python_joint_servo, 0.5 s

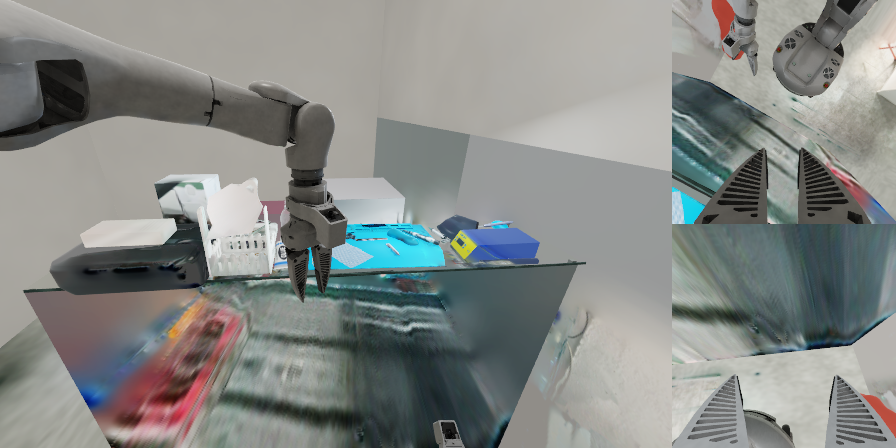R joints -68 0 0 -102 1 -55 0, 438 -229 -429, 48 1 -88, -1 -100 -1, 119. L joints -74 27 121 -90 -29 -2 -78, 525 74 69, 0 0 -100, -59 80 0, 42. Base. Camera 50 27 436, 91 -1 -41, 0 -100 1
right.servo_j([-1.181, -0.001, 0.005, -1.776, 0.017, -0.964, -0.003])
right.gripper.move(0.119)
left.servo_j([-1.283, 0.478, 2.114, -1.573, -0.511, -0.039, -1.355])
left.gripper.move(0.042)
base.move(0.000, 0.000, 0.000)

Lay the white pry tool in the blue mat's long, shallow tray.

left.gripper.move(0.044)
base.move(0.025, -0.001, -0.026)
